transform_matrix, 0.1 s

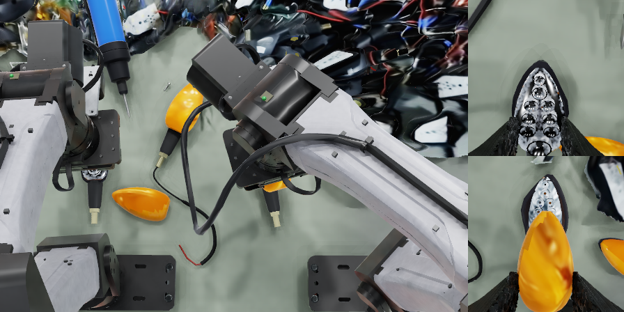R 140 -36 98, -1 -1 -100, 27 -96 0, 40. L 163 195 37, -1 0 -100, 8 -100 0, 32. Camera -10 2 882, 20 1 -98, 0 -100 -1
right matrix: 0.962 0.274 -0.012 0.140 0.274 -0.962 -0.006 -0.036 -0.013 0.002 -1.000 0.098; gripper: 0.040
left matrix: 0.996 0.083 -0.009 0.163 0.083 -0.997 -0.005 0.195 -0.009 0.004 -1.000 0.037; gripper: 0.032

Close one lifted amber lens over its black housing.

right matrix: 0.961 0.276 0.012 0.164 0.276 -0.961 0.019 -0.026 0.017 -0.015 -1.000 0.073; gripper: 0.035
left matrix: 0.996 0.087 -0.006 0.165 0.087 -0.996 -0.004 0.196 -0.007 0.004 -1.000 0.038; gripper: 0.022
